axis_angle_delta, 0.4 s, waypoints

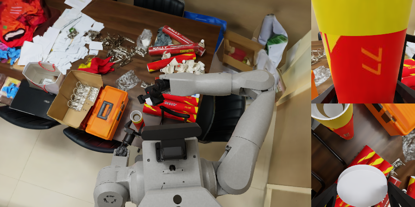R 436 59 392, -5 31 -95, 91 40 9, 66. L 343 152 249, 87 -49 -4, -49 -87 0, 67. Camera 42 51 1575, 30 -1 -95, -6 -100 -1

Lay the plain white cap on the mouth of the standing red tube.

right position: -6.8 7.4 3.0; rotation: -0.30 -0.07 0.95 26.0; gripper: 5.7
left position: 0.1 0.1 -0.1; rotation: 0.65 -0.44 0.63 0.3; gripper: 6.0
